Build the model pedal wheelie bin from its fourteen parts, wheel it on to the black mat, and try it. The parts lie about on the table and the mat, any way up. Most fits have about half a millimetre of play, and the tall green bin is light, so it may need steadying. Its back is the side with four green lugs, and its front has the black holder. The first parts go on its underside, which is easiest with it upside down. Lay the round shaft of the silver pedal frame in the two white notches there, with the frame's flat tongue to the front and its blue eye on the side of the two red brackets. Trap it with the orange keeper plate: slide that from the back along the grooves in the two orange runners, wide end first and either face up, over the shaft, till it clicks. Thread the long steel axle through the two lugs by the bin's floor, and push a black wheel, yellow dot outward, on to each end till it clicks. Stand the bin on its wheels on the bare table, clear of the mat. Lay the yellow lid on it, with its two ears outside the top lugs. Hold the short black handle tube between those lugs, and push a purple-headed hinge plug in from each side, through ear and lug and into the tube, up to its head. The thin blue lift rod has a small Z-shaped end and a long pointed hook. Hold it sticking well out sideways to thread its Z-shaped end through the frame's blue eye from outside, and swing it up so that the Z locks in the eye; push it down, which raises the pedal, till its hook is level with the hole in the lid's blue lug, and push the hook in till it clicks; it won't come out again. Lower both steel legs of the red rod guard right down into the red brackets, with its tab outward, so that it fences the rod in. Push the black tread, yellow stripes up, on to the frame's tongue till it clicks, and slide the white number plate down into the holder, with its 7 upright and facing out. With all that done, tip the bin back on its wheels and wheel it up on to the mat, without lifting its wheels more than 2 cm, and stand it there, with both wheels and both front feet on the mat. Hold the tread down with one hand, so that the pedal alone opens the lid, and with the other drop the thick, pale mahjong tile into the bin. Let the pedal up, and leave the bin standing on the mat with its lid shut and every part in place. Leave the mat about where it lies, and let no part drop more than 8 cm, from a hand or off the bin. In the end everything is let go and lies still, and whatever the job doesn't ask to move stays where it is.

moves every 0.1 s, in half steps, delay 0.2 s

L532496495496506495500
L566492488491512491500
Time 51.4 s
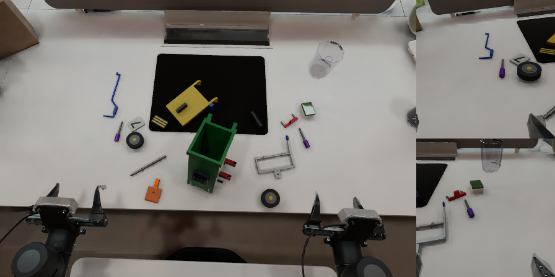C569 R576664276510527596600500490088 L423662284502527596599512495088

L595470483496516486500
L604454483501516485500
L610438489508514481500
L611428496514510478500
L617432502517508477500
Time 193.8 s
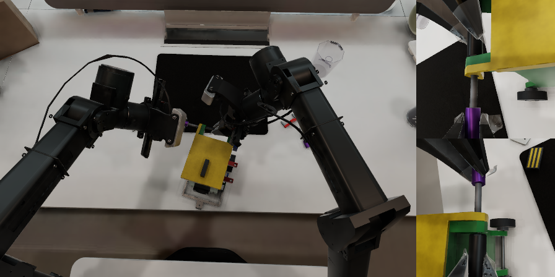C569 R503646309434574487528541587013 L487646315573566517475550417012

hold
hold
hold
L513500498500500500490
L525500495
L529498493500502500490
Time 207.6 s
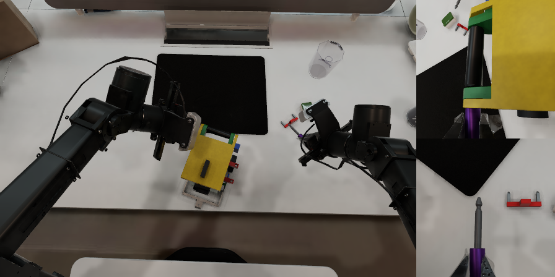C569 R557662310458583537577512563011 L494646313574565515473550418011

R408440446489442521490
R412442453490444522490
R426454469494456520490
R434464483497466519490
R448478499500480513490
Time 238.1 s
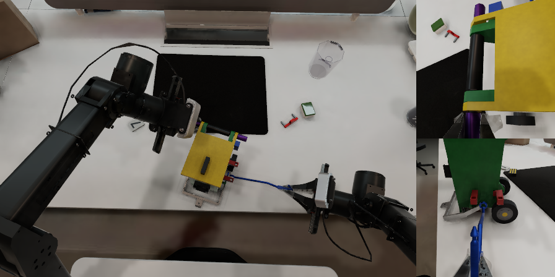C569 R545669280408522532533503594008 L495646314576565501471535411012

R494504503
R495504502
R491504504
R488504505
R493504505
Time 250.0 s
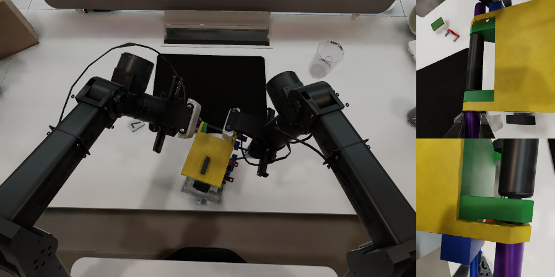C569 R523657297461591488528524593016 L495646314576565501471536411012

R496490500
R496492500
R499470502
R505448503
R519446508502506501500
R532460513497512496500
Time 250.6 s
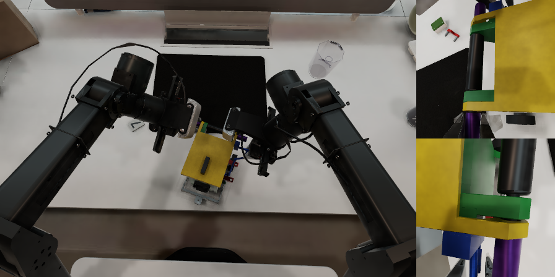C569 R523651298460591490528522593016 L495646314576565501471536411012

R546490534501522494500
R558514549504532493500
R574542569509542491514
R585556582514546491514
R592568586518548492509
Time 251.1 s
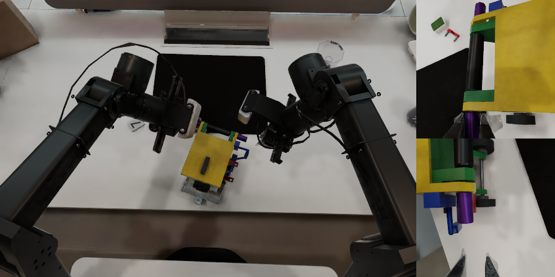C569 R534650306461592499545520587021 L495646314576565502471536411012

R593572584522548493500
R593576577522546493500
R590576573523544494500
R580566563521538495500
R570556556518532496500
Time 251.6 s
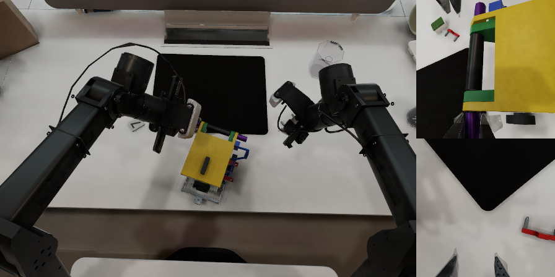C569 R555669322470593522573508567029 L495646314576565502471536411012

R551542545513522498500
R537536536508516498500
R520518522505508498500
R510508512
R505504507
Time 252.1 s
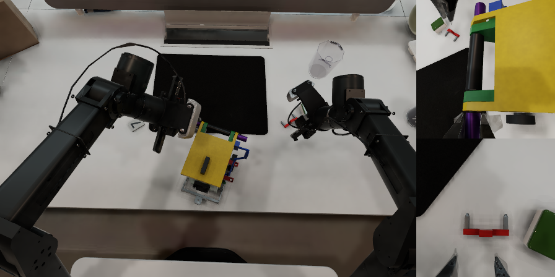C569 R565678331475591534583502555029 L495646314576566502471536411012

R504504505
R504504505
R503502504
hold
hold
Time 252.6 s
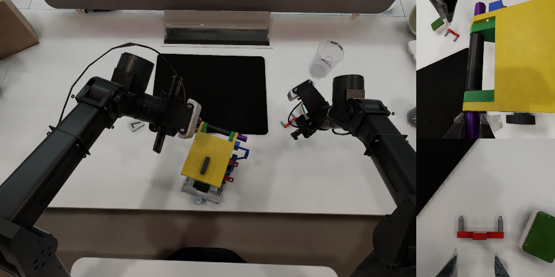C569 R566679331476591535584501555029 L495646314576566502471536411012

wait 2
R497516505
R494526511
R493528510
R492522507
R494518508
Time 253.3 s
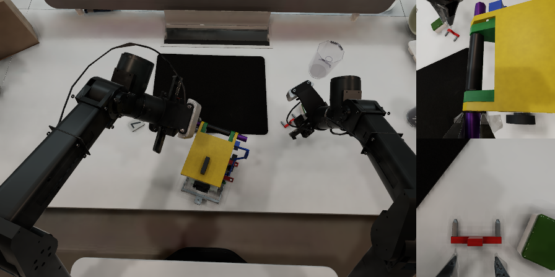C569 R565683333476591535584501554029 L495646314575566502471536411012

R494518508
R493516505
R494510503
R494508506
R494512506
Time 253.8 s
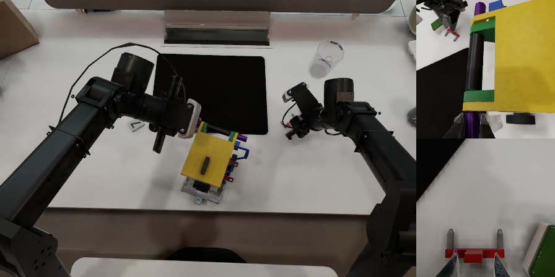C569 R564686334476591535584501555029 L495646314575566502471536411012

R494510506
R495504504500500500470
R496502503500500500470
R497500501500500500482
R497500501500500500487
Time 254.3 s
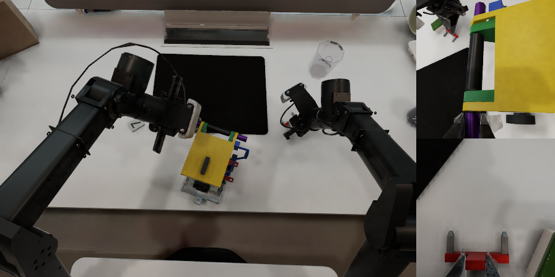C569 R564688335476591535584501554013 L495646314575566502471536411012

R497500501500500500487
R497500501500500500487
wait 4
R497472496
R498446492496502503490
R497430467491516513490
R498428444486530522490
R490448438482542533490
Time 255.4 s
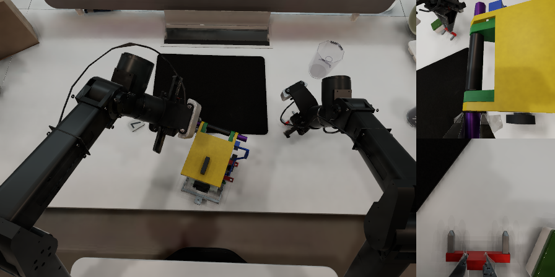C569 R563682333476591533586504552013 L495646314575566502471536411012

R486464442480550537490
R477474454480552541490
R472474460482552542490
R468478467482552542490
R469478472482552542490
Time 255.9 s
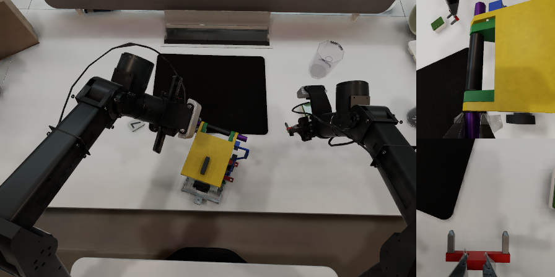C569 R559673322465588531593532515013 L495646314575566502471536411012

R468480476481552544490
R464482474481550544490
R463482476479550543490
R459482478478548545490
R459484478475546546490
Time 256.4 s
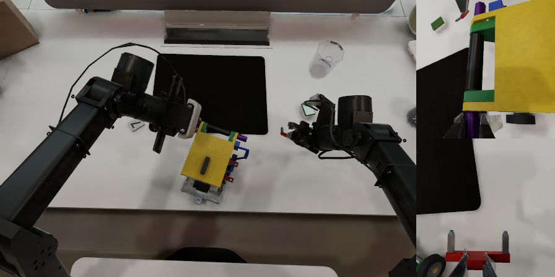C569 R552670315452581534577557472013 L495646314575566502471536411012

R458486477474544545490
R459486476471542546490
R456486476471542546490
R457486475466540546490
R455486474466538546490
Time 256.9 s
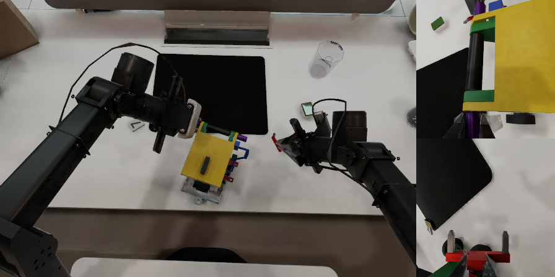C569 R544668310440572536540566436013 L495646314575566502471536411012

R455488474464538546490
R454488471462536545490
R453488470460534545490
R453488468459532544490
R455490469458528541490
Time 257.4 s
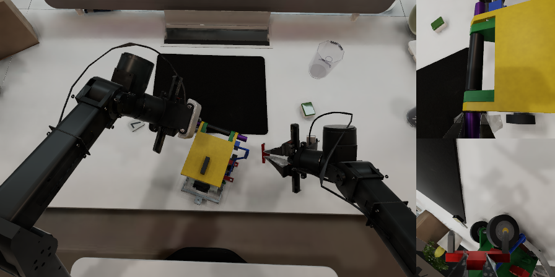C569 R534667304430562536498549413014 L495646314575566502471536411012

R457490470459524539490
R461490472462520532490
R465490472466518529490
R473490479473514524490
R478492481478510520490
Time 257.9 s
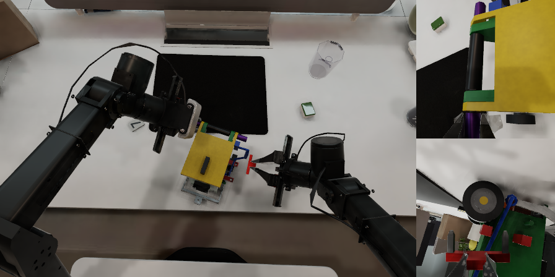C569 R526667297422554532472516405014 L495646314575566502471536411012

R478492486483508516490
R478494486484506514490
R473494495490504510490
R469494504494502508490
R477496506
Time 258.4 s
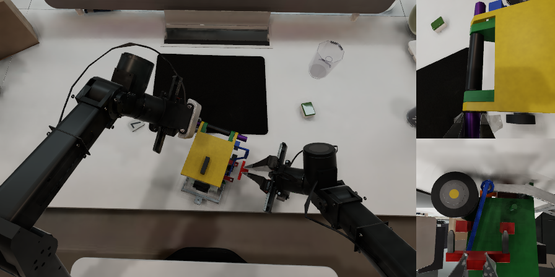C569 R521667294419550530464499407014 L495646314575566502471536411012

R493496505
R496496503 L500500496
R496496503 L500500496
R496496503 L502500496
R496496503 L502500496
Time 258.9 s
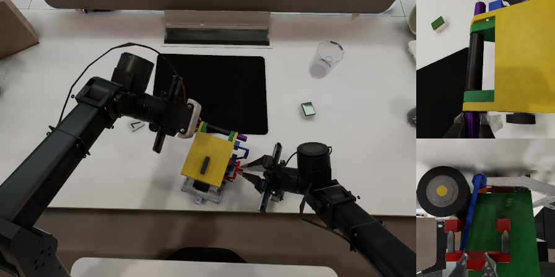C569 R519667294418549530463495407014 L495646315575566502471536411012

R496496503 L502500496
R496496503 L502500496
R496496503 L502500496
R499496502 L502500496
R499498502 L502500496
L502500496
L502500496
R497494501505500507490 L502500496
R496490500509498514490 L502500496
R497490501507498513490 L503500495
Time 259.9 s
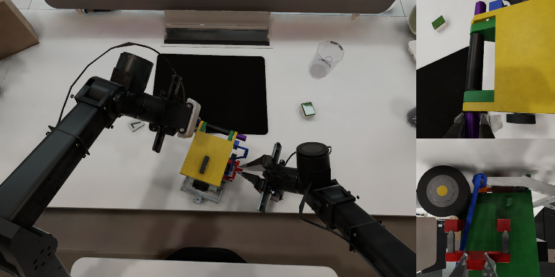C569 R518667295418548531463497407014 L494646315575566502471536411012

R497490501504498509490 L504500493
R497492501 L506500494
R498492499 L506500494
R498492499 L506500492495504497490
R501496498 L506500494495504497490
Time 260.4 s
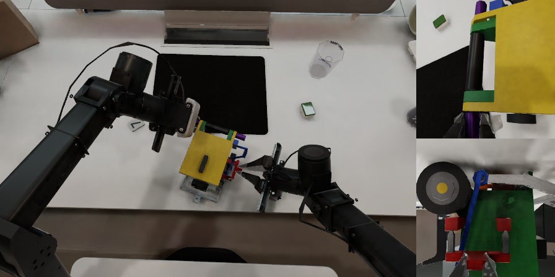C569 R517666295416543532464499407014 L494646315575566503471537411012

R505506496494502499490 L506500494
R505506496494502499490 L504500493
R505506496 L504500493
R504504497 L506500494
L506500494
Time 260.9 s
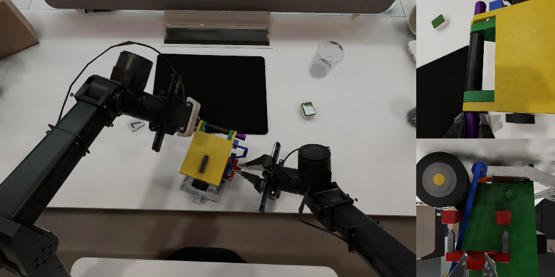C569 R517665295415542531465498407014 L494646315575566502471535411012

L506500494
L506500494
L506500494
L506500494
R498500504 L506500494
R497500505502500501490 L506500492
R498500504 L506500494
R498500504 L506500494
R498502504 L506500494
R499506502 L506500492
